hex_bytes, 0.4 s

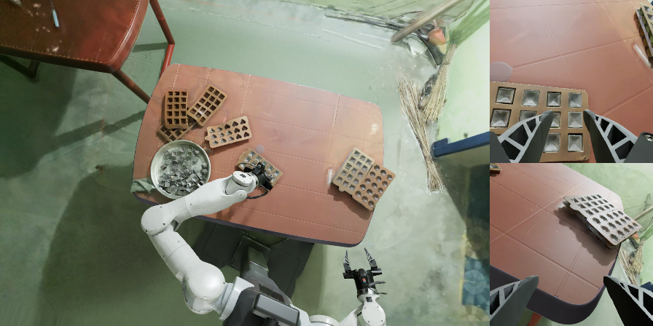R 477 1213 -209, 1 57 82, 93 -31 20, 72. L 101 1221 135, 53 80 28, 75 -28 -60, 33. Camera 1318, 0 99 15, 100 0 0

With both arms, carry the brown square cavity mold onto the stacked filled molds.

B2E5CDAEA86A86428447A86A34262B5318C6602A84
